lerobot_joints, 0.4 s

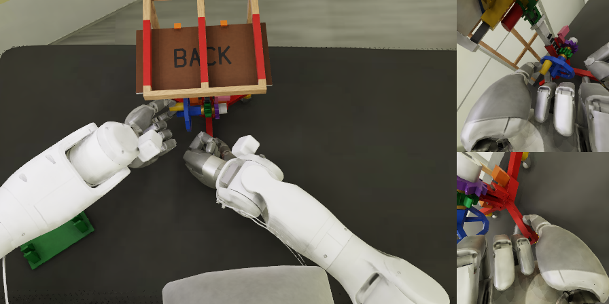R joints 46 -10 26 72 132 -7 29, 524 85 40, 86 1 -51, 1 -100 1, 12, tips -45 -81 193, -43 -99 194, -28 -73 100, -8 -77 94, 10 -85 84. L joints 84 -54 -9 93 56 -36 -11, 558 158 153, 70 -71 -12, -18 -1 -98, 13, tips -45 82 191, -45 104 190, -28 77 99, -7 79 94, 11 85 83. Camera 170 35 1015, 32 1 -95, 2 -100 0
{"right_j1.pos": 46.4, "right_j2.pos": -9.7, "right_j3.pos": 26.2, "right_j4.pos": 72.5, "right_j5.pos": 131.6, "right_j6.pos": -6.8, "right_j7.pos": 28.9, "right_grip.pos": 12, "right_thumb_x.pos": -45.0, "right_thumb_y.pos": -80.9, "right_thumb_z.pos": 193.1, "right_index_x.pos": -42.8, "right_index_y.pos": -98.7, "right_index_z.pos": 193.5, "right_middle_x.pos": -28.2, "right_middle_y.pos": -73.2, "right_middle_z.pos": 99.6, "right_ring_x.pos": -8.2, "right_ring_y.pos": -77.1, "right_ring_z.pos": 94.0, "right_little_x.pos": 10.1, "right_little_y.pos": -84.6, "right_little_z.pos": 84.0, "left_j1.pos": 83.6, "left_j2.pos": -54.4, "left_j3.pos": -8.9, "left_j4.pos": 92.9, "left_j5.pos": 55.6, "left_j6.pos": -35.7, "left_j7.pos": -10.8, "left_grip.pos": 14, "left_thumb_x.pos": -45.1, "left_thumb_y.pos": 81.9, "left_thumb_z.pos": 190.6, "left_index_x.pos": -45.4, "left_index_y.pos": 103.9, "left_index_z.pos": 189.6, "left_middle_x.pos": -28.2, "left_middle_y.pos": 76.6, "left_middle_z.pos": 99.0, "left_ring_x.pos": -7.4, "left_ring_y.pos": 79.0, "left_ring_z.pos": 93.9, "left_little_x.pos": 11.1, "left_little_y.pos": 85.4, "left_little_z.pos": 83.4}

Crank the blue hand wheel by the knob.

{"right_j1.pos": 46.4, "right_j2.pos": -9.7, "right_j3.pos": 26.2, "right_j4.pos": 72.5, "right_j5.pos": 131.5, "right_j6.pos": -6.8, "right_j7.pos": 29.0, "right_grip.pos": 0, "right_thumb_x.pos": -45.2, "right_thumb_y.pos": -80.5, "right_thumb_z.pos": 193.3, "right_index_x.pos": -42.9, "right_index_y.pos": -98.8, "right_index_z.pos": 193.5, "right_middle_x.pos": -28.3, "right_middle_y.pos": -73.3, "right_middle_z.pos": 99.5, "right_ring_x.pos": -8.3, "right_ring_y.pos": -77.1, "right_ring_z.pos": 94.0, "right_little_x.pos": 10.1, "right_little_y.pos": -84.6, "right_little_z.pos": 84.0, "left_j1.pos": 84.0, "left_j2.pos": -54.5, "left_j3.pos": -9.2, "left_j4.pos": 93.9, "left_j5.pos": 55.2, "left_j6.pos": -37.3, "left_j7.pos": -10.1, "left_grip.pos": 0, "left_thumb_x.pos": -45.6, "left_thumb_y.pos": 81.1, "left_thumb_z.pos": 191.0, "left_index_x.pos": -45.4, "left_index_y.pos": 103.8, "left_index_z.pos": 189.6, "left_middle_x.pos": -28.1, "left_middle_y.pos": 76.6, "left_middle_z.pos": 99.1, "left_ring_x.pos": -7.5, "left_ring_y.pos": 79.1, "left_ring_z.pos": 93.8, "left_little_x.pos": 11.1, "left_little_y.pos": 85.4, "left_little_z.pos": 83.4}
